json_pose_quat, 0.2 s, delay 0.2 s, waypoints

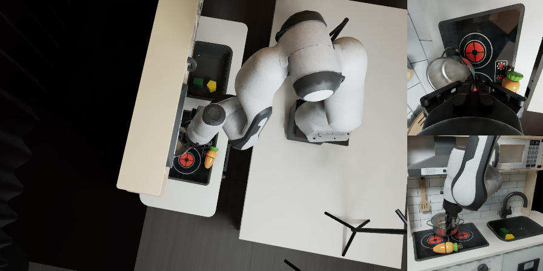R 452 193 43, 24 14 -96, -97 11 -23, 6. Camera 354 466 1500, 3 -21 -98, -99 -17 0
{"arm": {"position": [0.452, 0.193, 0.043], "rotation": [0.135, -0.668, 0.731, -0.031], "gripper": 0.006}}

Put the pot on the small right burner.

{"arm": {"position": [0.438, 0.193, 0.057], "rotation": [0.136, -0.666, 0.732, -0.031], "gripper": 0.000}}
